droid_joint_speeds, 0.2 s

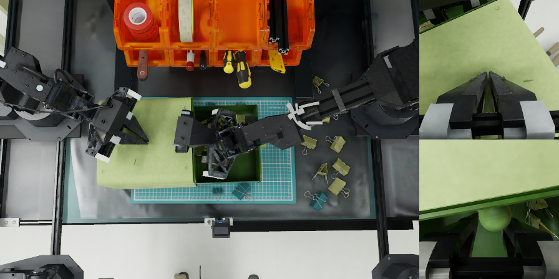R joints 19 20 -5 -12 56 33, -138 27 137, 6 36 -93, 99 -15 0, 23. L joints -24 -33 43 0 32 -1, -138 164 237, -31 -68 -67, -91 41 1, 0. Camera -275 24 1008, 18 0 -98, -1 -100 0

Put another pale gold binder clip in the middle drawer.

[-0.03, -0.68, 0.56, 0.37, 0.03, -0.99, 0.60, 0.01, 0.00, 0.01, 0.01, -0.03, 0.01, 1.00]
